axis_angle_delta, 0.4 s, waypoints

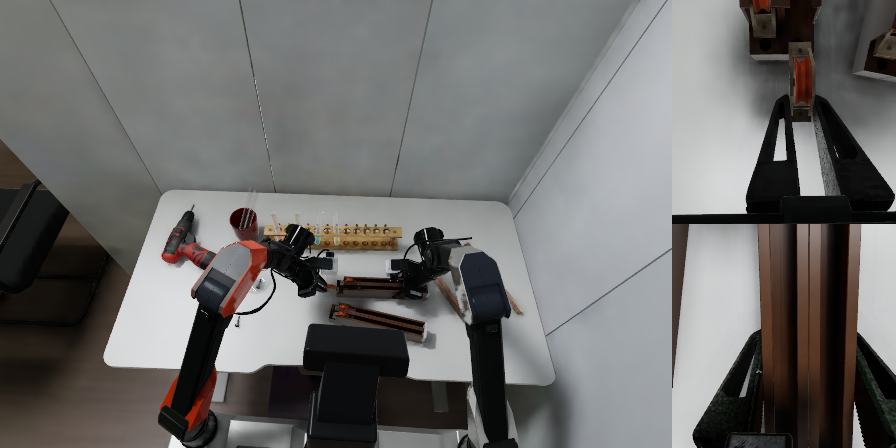R 384 -142 29, -2 50 -86, 100 5 0, 42. L 363 61 45, 4 -58 -82, -100 -6 0, 13. Camera -92 4 1042, 56 3 -83, 8 -100 1

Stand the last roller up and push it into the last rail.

right position: 0.1 -0.1 0.0; rotation: -0.10 0.72 -0.68 0.4; gripper: 0.0
left position: 0.1 -1.1 0.0; rotation: 0.91 -0.42 0.01 1.7; gripper: 0.0
